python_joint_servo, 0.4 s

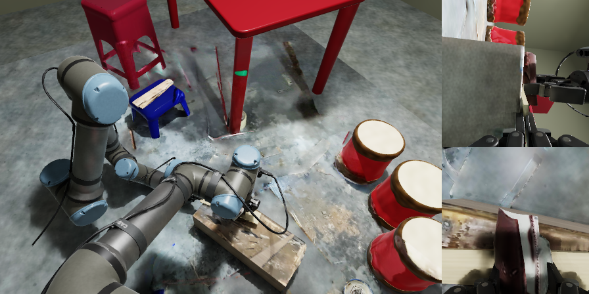R joints -53 -104 -104 -65 91 1, 505 -88 128, -2 -2 -100, 58 -81 0, 51. L joints -73 -120 -153 -62 -19 -302, 416 27 97, 57 -81 16, 1 20 98, 5. Camera 260 -400 1034, 29 51 -81, 87 -49 0
right.servo_j([-0.927, -1.810, -1.819, -1.139, 1.586, 0.018])
right.gripper.move(0.051)
left.servo_j([-1.282, -2.088, -2.662, -1.074, -0.329, -5.268])
left.gripper.move(0.005)

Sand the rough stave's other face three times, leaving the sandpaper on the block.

right.servo_j([-0.971, -1.823, -1.799, -1.146, 1.583, -0.026])
right.gripper.move(0.011)
left.gripper.move(0.000)
